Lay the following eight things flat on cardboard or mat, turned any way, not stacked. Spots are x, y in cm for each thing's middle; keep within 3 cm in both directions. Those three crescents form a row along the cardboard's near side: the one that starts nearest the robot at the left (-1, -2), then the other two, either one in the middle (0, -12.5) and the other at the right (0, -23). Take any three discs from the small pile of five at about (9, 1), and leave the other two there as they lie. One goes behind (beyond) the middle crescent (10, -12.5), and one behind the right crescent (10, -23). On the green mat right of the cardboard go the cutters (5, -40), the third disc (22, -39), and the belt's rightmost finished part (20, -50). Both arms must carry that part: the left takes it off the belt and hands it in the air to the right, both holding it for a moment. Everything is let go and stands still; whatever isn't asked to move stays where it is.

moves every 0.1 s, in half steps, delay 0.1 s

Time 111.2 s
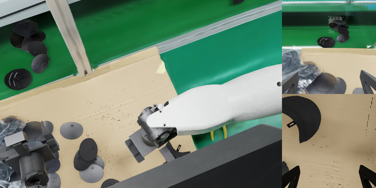C571 R509731294499600500418499443087e615663316 L424713299465537586593500538089e488702154

R546494562e552472489
R545494564501498498500e548474487
R546496557500498500500
R550502553499496497500
R548496558
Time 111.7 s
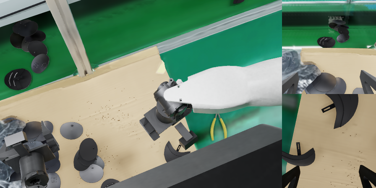C571 R519730308499600499420499440087e625656314 L424713299465537586593500538089e488702154

R530496542
R524498536502498501500
R521504532
R524506531
R521504528
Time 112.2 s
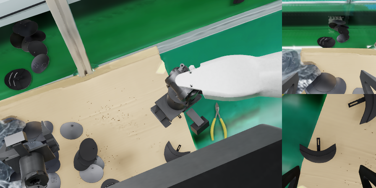C571 R525730317499600499422499438087e631651313 L424713299465537586593500538089e488702154

R513510516
R503514508
R501518503500498500500e495494507
R502518501e495494507
R501514503
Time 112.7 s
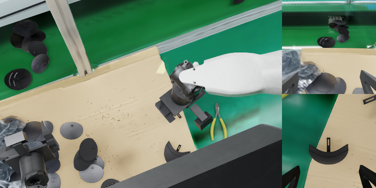C571 R529734320500600500422500438087e633650313 L424713299465537586593500538089e488702154

R497508512
R498510506
R497506501
R496504499
R497502497
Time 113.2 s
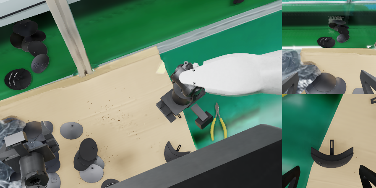C571 R529736322500600500422500438087e633650313 L424713299465537586593500538089e488702154

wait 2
R495518496
R493532495497498501500
R495526496
R500522496
R500520500
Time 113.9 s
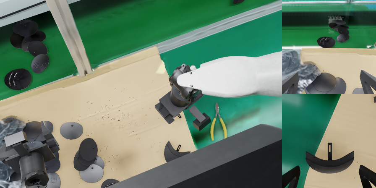C571 R528740322499600499422499437087e631652313 L424713299465537586593500538089e488702154

R499522497
R499518497
R500516496
R499514497
R500516500
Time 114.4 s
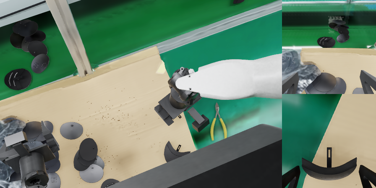C571 R528744322499600499422499437087e630653312 L424713299465537586593500538089e488702154

R501516498
R501512498
R501506498498500499460
R498502499500500500460
R498500499500500500460
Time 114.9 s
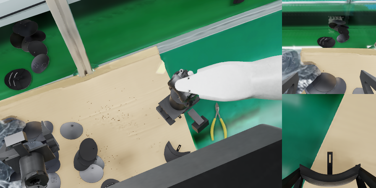C571 R528747321500600499422499437071e630654312 L424713299465537586593500538089e488702154

R498500499500500500460
R500500500500500500460
R501500498500500500460
R500500500
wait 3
R501478498 L496502509494510498460
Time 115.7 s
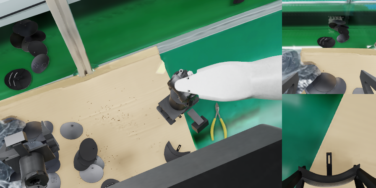C571 R528747321500600499423499437069e630654312 L424713299465537586593500538089e486702154

R498456499 L493506517489518496460
R491440490500502500490 L486502529486528497464
R490434492 L476502533483532500485
R480454470502506501490 L479506537481536499500
R472474452499508502490 L475504535480534501500
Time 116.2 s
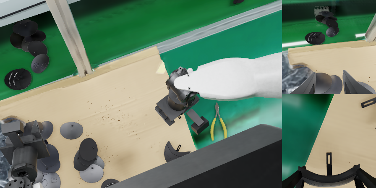C571 R526736318500600499422500438069e630653313 L424716305485549586598499517039e470704157

R468490440499508502490 L473502534480534503500
R466498430497506501490 L475504535480534503500
R465500427498506499490e471544491 L477504536479536504500e347472542
R464500434498506499490e470548490 L479506537479536504500e345460547
R464502429497506501490 L475506535478538506500e343450553
